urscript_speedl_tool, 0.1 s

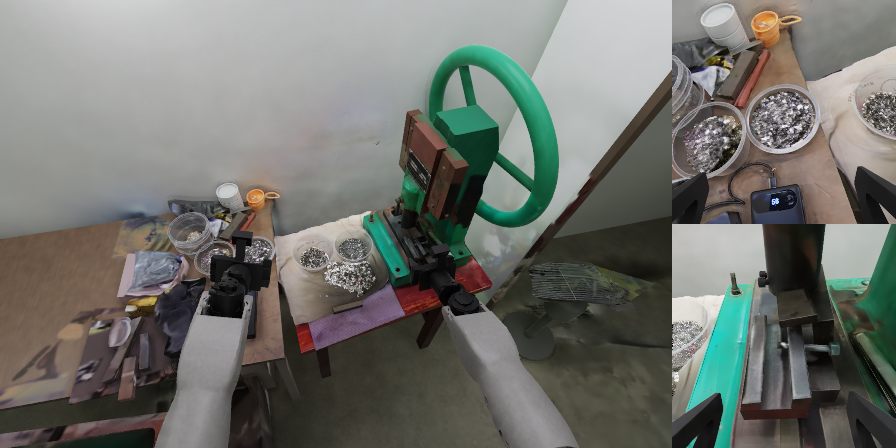R 248 808 525, -24 33 91, 97 0 26, 75. L -229 707 451, -9 59 81, 98 18 -2, 90. Base. Camera 914, 0 78 63, 100 0 0

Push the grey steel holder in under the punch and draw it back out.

speedl(in_tool([0.001, -0.007, 0.002, 0.00, 0.00, 0.00]), a=5) # right
rq_move(154) # right
speedl(in_tool([0.000, 0.000, 0.000, 0.00, 0.00, 0.00]), a=5) # left
rq_move(2) # left
set_base([0.000, 0.000, 0.00])
